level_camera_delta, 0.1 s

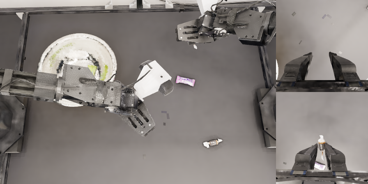R 160 680 411, -13 93 36, 99 8 14, 14. L -17 660 162, 21 98 7, 62 -8 -78, 39. Camera 787, -2 95 32, 100 2 0

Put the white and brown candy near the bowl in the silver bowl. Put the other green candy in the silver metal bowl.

R467497487502490505495 L530504483503509494499
